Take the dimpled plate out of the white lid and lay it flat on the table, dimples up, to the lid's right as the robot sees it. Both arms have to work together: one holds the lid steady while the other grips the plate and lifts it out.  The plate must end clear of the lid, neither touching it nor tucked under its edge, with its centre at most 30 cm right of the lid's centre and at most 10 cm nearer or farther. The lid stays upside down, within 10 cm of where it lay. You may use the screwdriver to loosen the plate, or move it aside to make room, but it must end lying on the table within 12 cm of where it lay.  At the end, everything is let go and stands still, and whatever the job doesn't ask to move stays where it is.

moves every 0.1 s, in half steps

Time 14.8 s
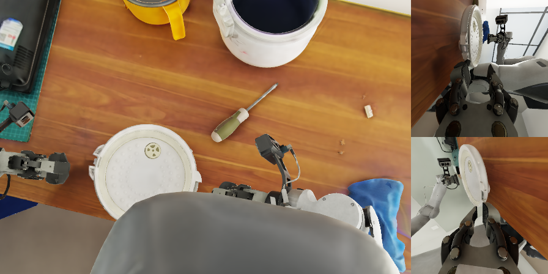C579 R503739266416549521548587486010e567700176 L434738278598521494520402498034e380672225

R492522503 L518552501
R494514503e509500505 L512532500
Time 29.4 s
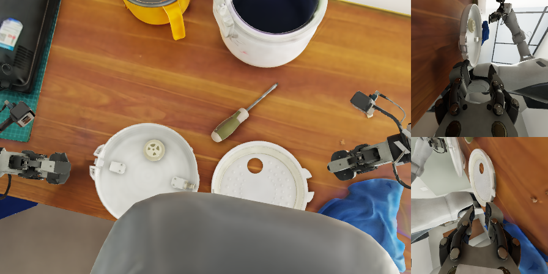C579 R561742279414545478544589510023e604661236 L434736278598520494520402498039e376665230

hold
hold
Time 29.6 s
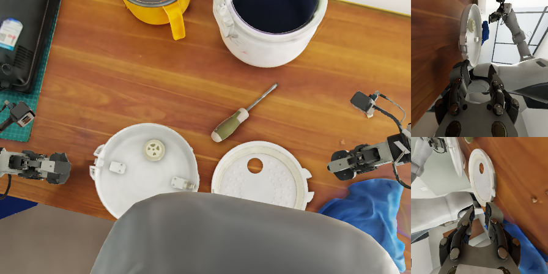C579 R561742279414545478544589510023e604661236 L434736278598520494520402498039e376665230

done
